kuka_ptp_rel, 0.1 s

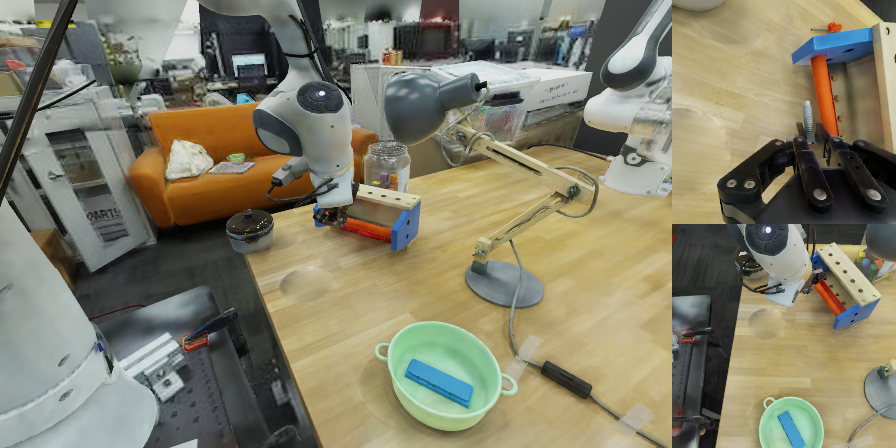R joints 13 22 15 -133 92 173 9, 505 227 96, 30 38 -88, 91 18 38, 19. Camera 165 -338 455, 44 75 -49, 85 -53 -5

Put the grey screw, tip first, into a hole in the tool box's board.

PTP_REL {A1 1.87, A2 -0.56, A3 -1.22, A4 0.95, A5 4.85, A6 1.15, A7 -9.33}
GRIP(0.0)
